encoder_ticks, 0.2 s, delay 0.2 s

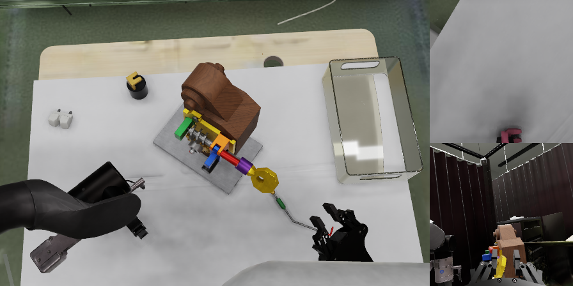R joints -41 11 -8 -90 46 -58 62, 225 -106 267, 68 54 49, 67 -73 -13, 23. L joints -63 51 113 -102 100 -51 -18, 271 227 28, 0 0 -100, 78 63 0, 10. Camera 112 64 964, 32 -1 -95, -3 -100 0
1583,2172,1960,1020,2576,1389,2750,23,1337,2632,3329,882,3181,1467,1845,10

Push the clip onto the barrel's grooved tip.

1583,2172,1960,1020,2576,1389,2750,24,1306,2741,3292,817,3146,1518,1917,0
